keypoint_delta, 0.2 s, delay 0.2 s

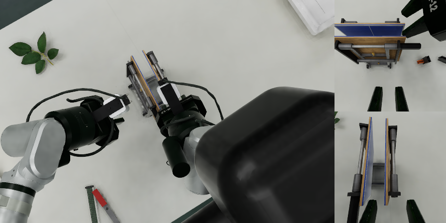R 21 998 172, -21 79 58, 88 -10 46, 40. L -127 985 142, 54 79 29, 47 1 -89, 17. Camera 1167, 0 99 16, 100 0 0

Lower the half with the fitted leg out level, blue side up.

R499506505496500499504498503 L500500500498500504502500496
